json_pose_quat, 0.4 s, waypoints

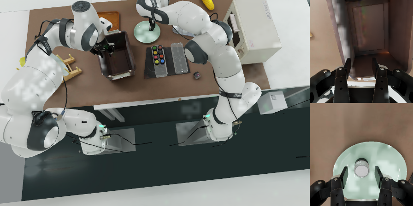R 656 -45 49, 0 0 -100, -99 -11 0, 57. L 358 234 202, 0 0 -100, 4 -100 0, 45. Camera -209 7 1086, 28 -2 -96, -10 -99 -1
{"right": {"position": [0.656, -0.045, 0.049], "rotation": [0.000, 0.745, -0.667, -0.003], "gripper": 0.057}, "left": {"position": [0.358, 0.234, 0.202], "rotation": [0.000, -1.000, -0.022, 0.000], "gripper": 0.045}}

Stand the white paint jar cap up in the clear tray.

{"right": {"position": [0.655, -0.042, 0.037], "rotation": [0.002, 0.737, -0.676, -0.002]}, "left": {"position": [0.354, 0.243, 0.201], "rotation": [0.002, -1.000, -0.016, 0.001], "gripper": 0.046}}
